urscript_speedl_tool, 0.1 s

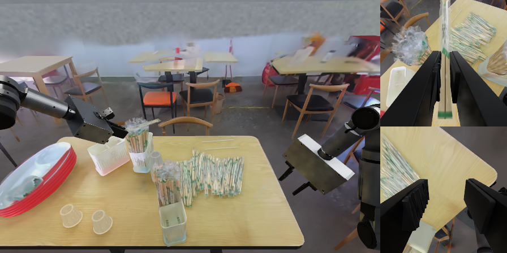R 322 485 383, -16 97 20, 52 26 -81, 45. L -228 344 479, 45 73 52, 63 16 -76, 10. Base. Camera 660, 0 56 83, 100 1 0

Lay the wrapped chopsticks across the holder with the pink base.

speedl(in_tool([0.000, 0.000, 0.000, 0.00, 0.00, 0.00]), a=5) # right
rq_move(97) # right
speedl(in_tool([-0.125, -0.275, -0.038, 0.04, 0.09, -0.22]), a=5) # left
rq_move(234) # left
set_base([0.000, 0.000, 0.00])
